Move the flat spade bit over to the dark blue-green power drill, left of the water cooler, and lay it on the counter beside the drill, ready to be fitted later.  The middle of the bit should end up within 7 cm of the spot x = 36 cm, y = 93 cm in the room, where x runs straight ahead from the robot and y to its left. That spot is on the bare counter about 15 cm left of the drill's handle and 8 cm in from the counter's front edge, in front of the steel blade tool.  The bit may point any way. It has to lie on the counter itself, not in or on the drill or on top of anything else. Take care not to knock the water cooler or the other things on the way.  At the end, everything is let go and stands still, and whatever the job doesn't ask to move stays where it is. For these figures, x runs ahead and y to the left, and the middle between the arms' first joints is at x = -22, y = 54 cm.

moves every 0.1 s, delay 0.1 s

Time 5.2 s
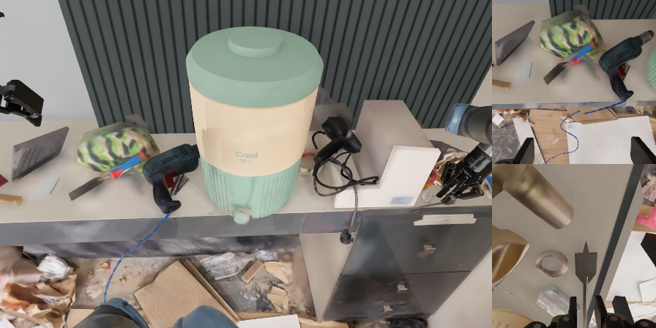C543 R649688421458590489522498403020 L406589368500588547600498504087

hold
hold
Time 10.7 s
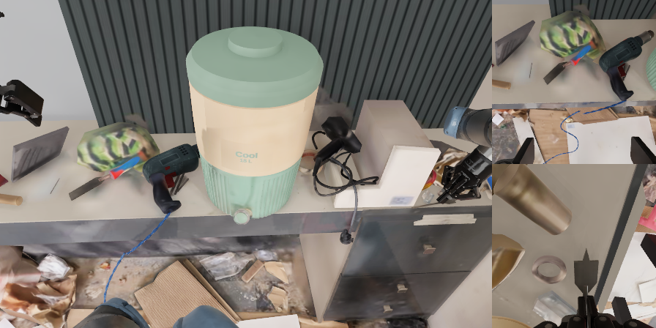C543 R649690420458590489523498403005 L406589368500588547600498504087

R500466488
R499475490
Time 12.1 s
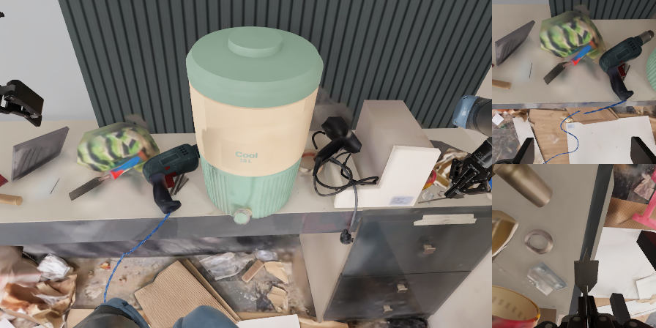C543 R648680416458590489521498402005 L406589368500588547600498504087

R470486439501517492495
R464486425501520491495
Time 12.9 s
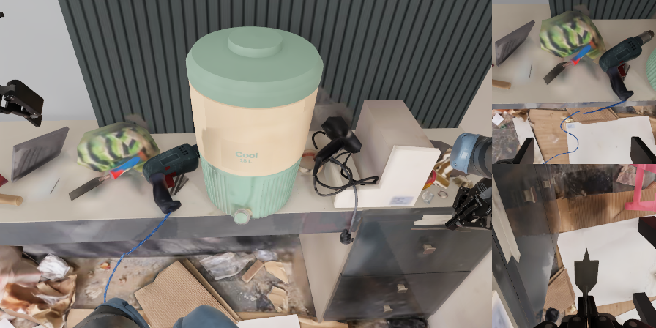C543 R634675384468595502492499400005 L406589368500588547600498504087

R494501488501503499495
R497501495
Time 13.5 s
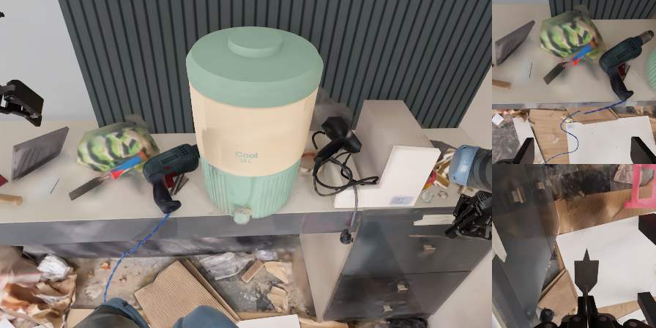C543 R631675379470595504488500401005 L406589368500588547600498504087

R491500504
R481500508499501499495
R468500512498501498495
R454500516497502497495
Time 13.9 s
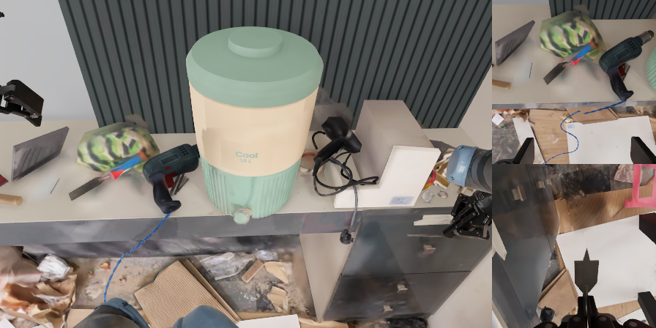C543 R630675380470595504488500401005 L406589368500588547600498504087

R440500519497502496495
R426500520497502495495
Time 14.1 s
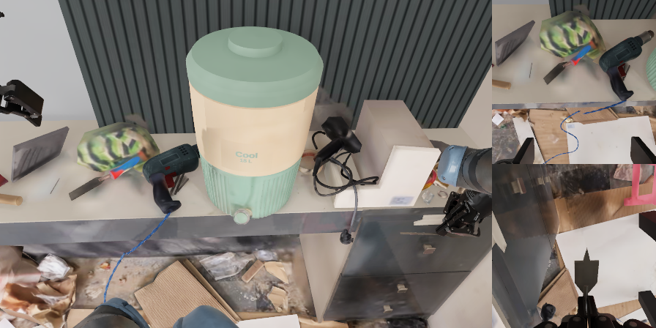C543 R625675382471596503487499401005 L406589368500588547600498504087

R414500519498503494495
R403500516498504494495
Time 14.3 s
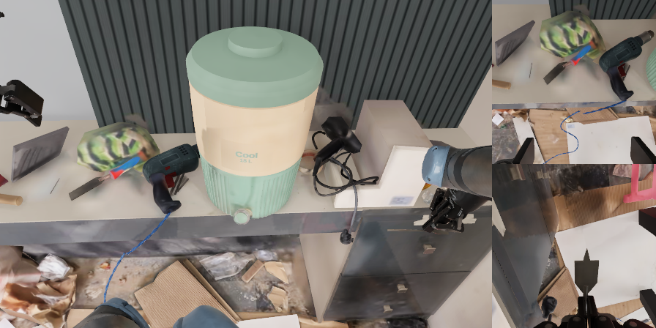C543 R616675384473596502487498401005 L406589368500588547600498504087

R394500512499504494495
R387500506499505494495
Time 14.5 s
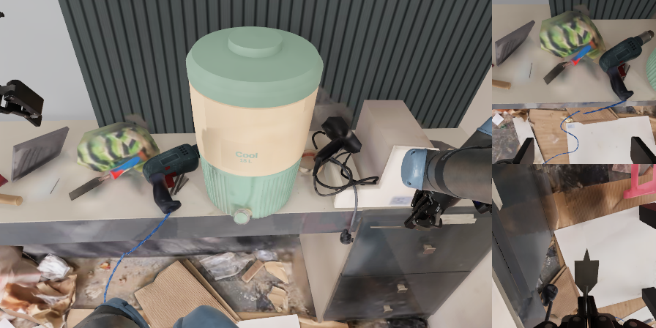C543 R605675386475597501485497401005 L406589368500588547600498504087

R382500499500505495495
R378499491501506495495
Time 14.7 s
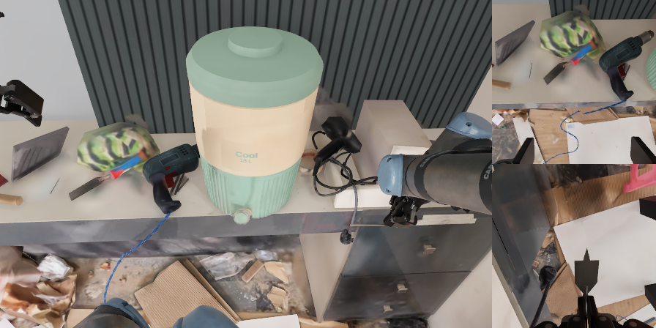C543 R592675388478598501483497401005 L406589368500588547600498504087

R376499482502506496495
R377499473503507498495
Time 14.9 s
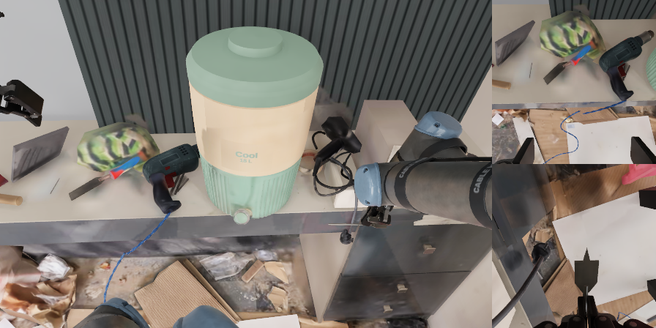C543 R577675387480598502481498402005 L406589368500588547600498504087

R379499464504507499495
R384499456504507501495
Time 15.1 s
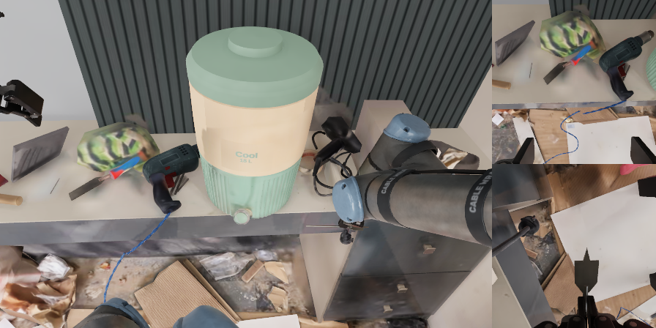C543 R562675385482598503478499402005 L406589368500588547600498504087

R390499450504507502495
R397498444504507503495
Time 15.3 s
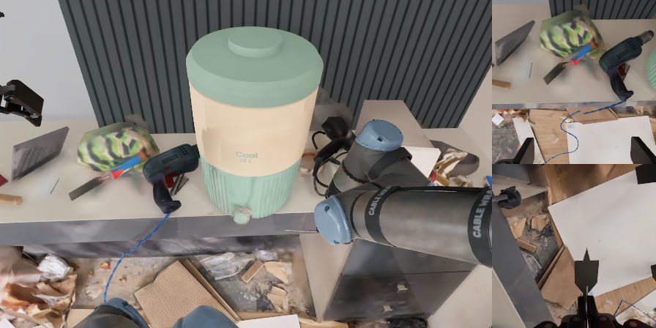C543 R548675380482598506475501403005 L406589368500588547600498504087

R405498441503506505495
R414498439502506506495
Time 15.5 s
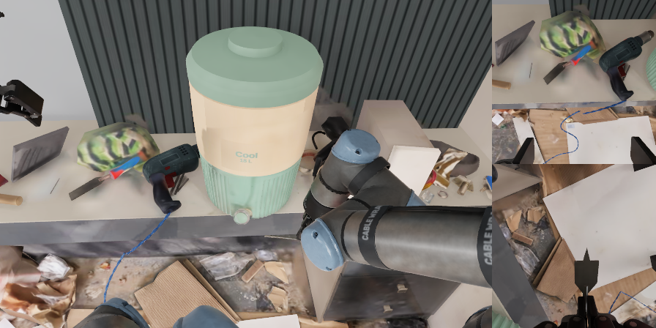C543 R535675373481598508472502404005 L406589368500588547600498504087

R424498438502506506495
R433499440501505507495
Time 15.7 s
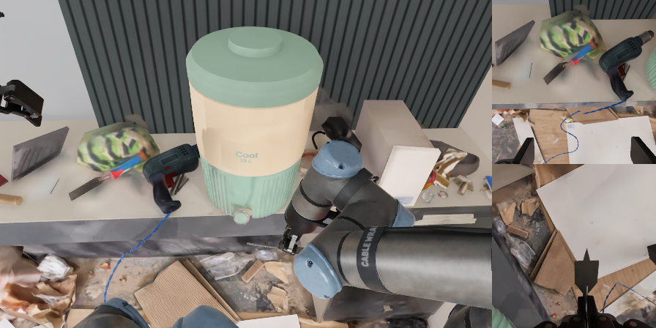C543 R524675366479597509470503405005 L406589368500588547600498504087

R443499443500505506495
R452499448500504506495
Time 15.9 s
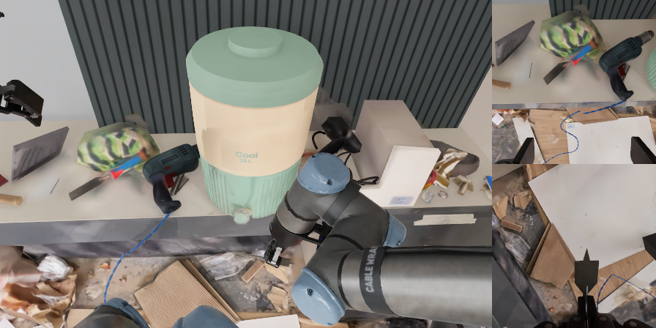C543 R516674359477597511468503405005 L406589368500588547600498504087

R461499455499504505495
R470499463499503505495
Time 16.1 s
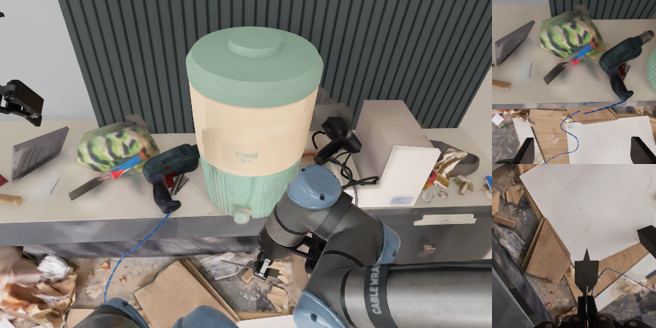C543 R510674353474596511466502406005 L406589368500588547600498504087

R479499473499502504495
R487500483
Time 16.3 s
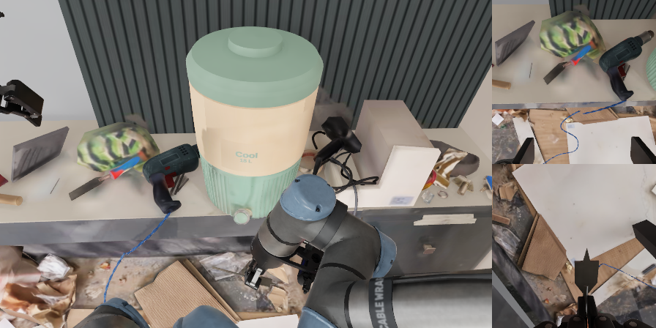C543 R506674348473596511465501407005 L406589368500588547600498504087

R493500490
R496500495
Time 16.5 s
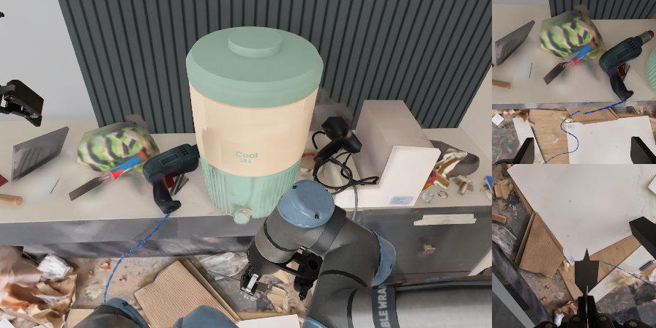C543 R504674345471595511464500407005 L406589368500588547600498504087

R498500497
hold
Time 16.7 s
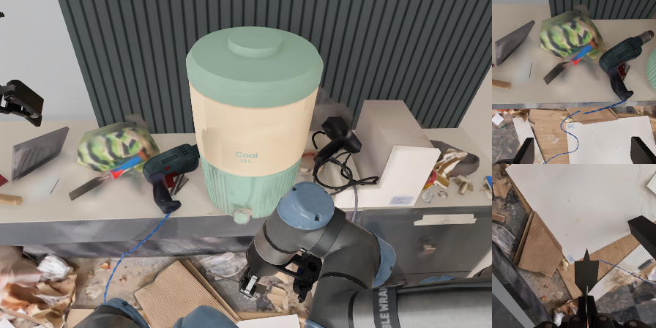C543 R504674345471595511464500407005 L406589368500588547600498504087

hold
hold
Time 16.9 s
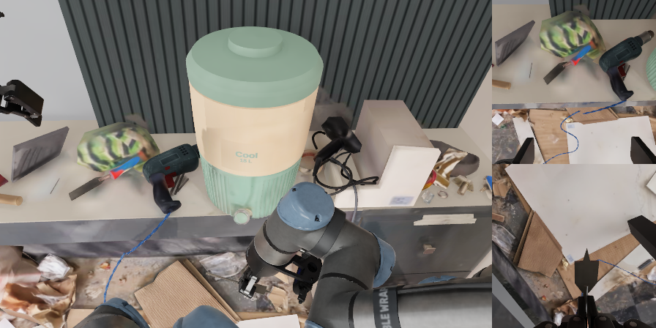C543 R503674345471595511464499407005 L406589368500588547600498504087

hold
R496499501
R488496505501499500495
R475491511501497500495
R457486519501494500495
R440483528501492501495
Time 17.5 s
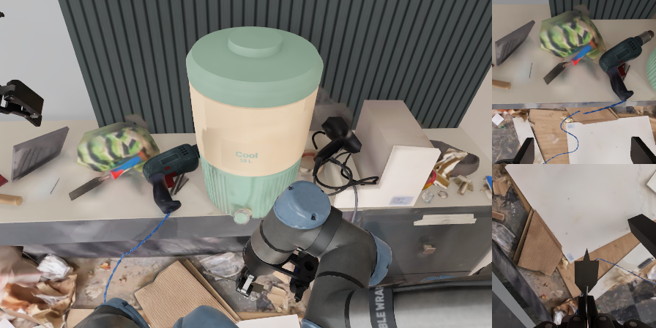C543 R501673345471595511465500406005 L406589368500588547600498504087

R424480537501489501495
R410480546501487502495
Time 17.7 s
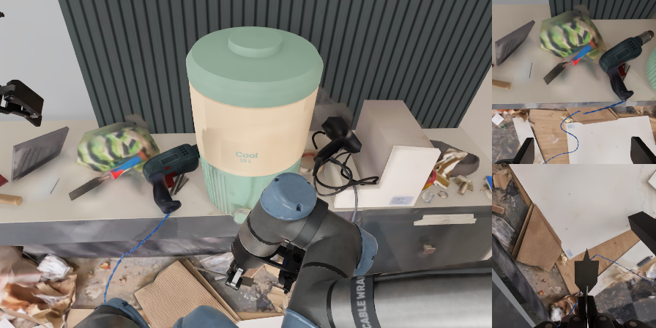C543 R494671348470595511468500405005 L406589368500588547600498504087

R398482554501485502495
R389487562501484503495
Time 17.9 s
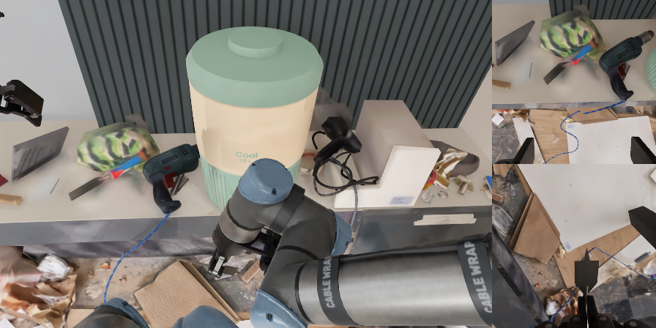C543 R484669353469595509472501404005 L406589368500588547600498504087

R413492550501487502495
R409498555501487503495
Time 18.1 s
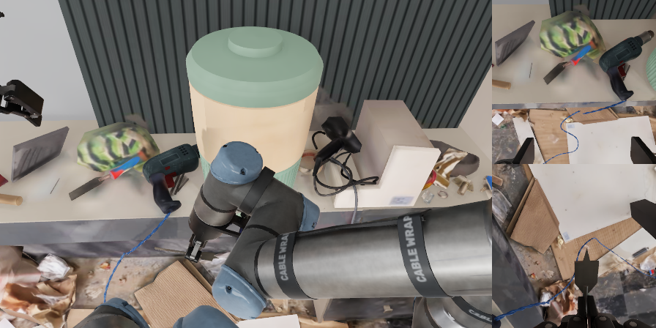C543 R471667360467594508479501402005 L406589368500588547600498504087

R406504561502486503495
R398510570502484503495
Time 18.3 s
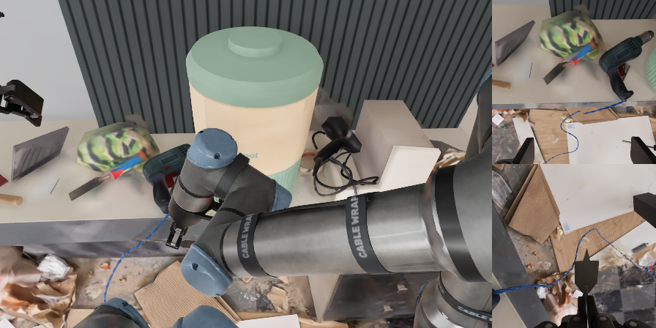C543 R460666367466594506484501401005 L406589368500588547600498504087

R393518577503483504495
R418517561502486503495
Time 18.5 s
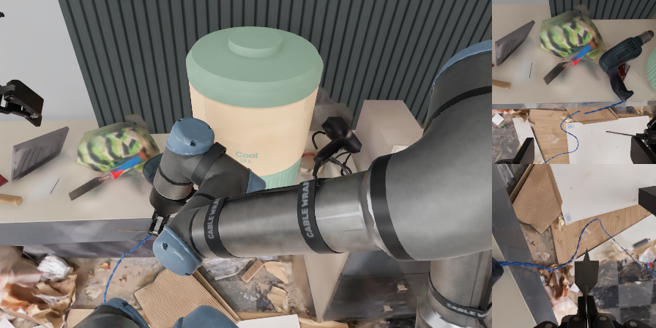C543 R448667374464593505490502400005 L406589368500588547600498504087

R421523563503486503495
R426529564503486504495
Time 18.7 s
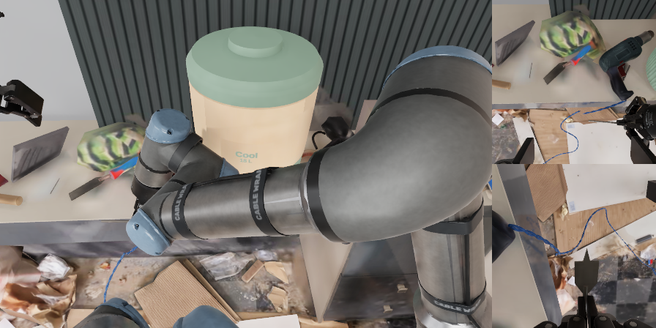C543 R437669383463593504497503400005 L406589368500588547600498504087

R426535568504485504495
R428540569504485504495
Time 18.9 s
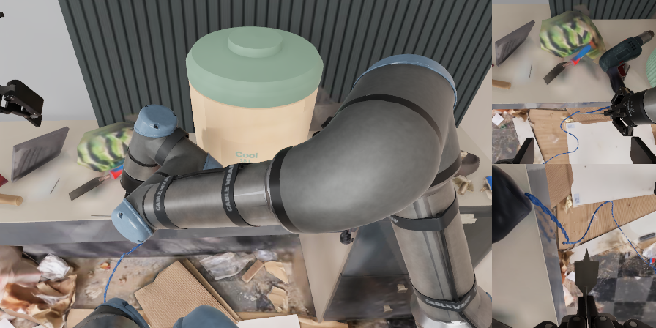C543 R428672390461592503503504400005 L406589368500588547600498504087

R435542566504486504495
R445542560503487504495
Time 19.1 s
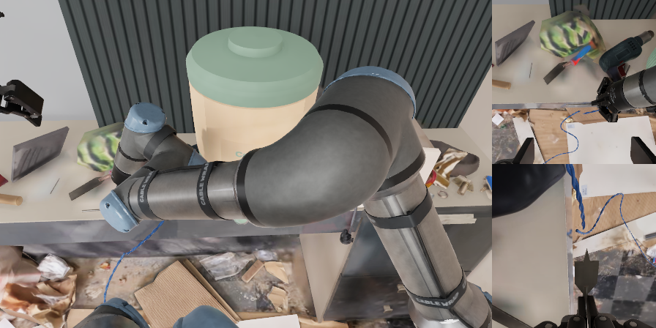C543 R419676398460591502509506401005 L406589368500588547600498504087

R455539552503489504495
R466534542502491503495
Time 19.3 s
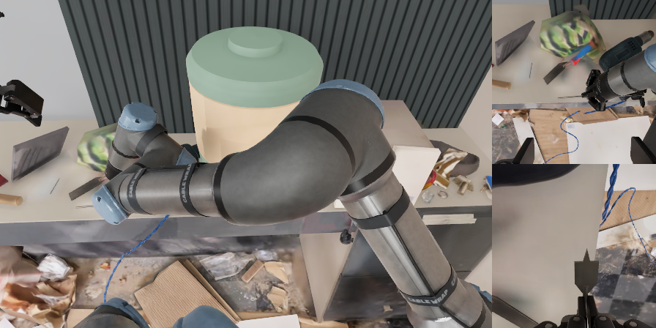C543 R411681406458591501514508401005 L406589368500588547600498504087

R477526530502493502495
R486517519501496501495
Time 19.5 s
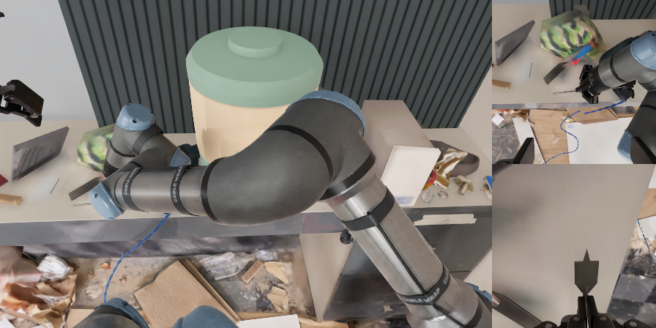C543 R407685411457590500518509402005 L406589368500588547600498504087

R492511511
R496506506
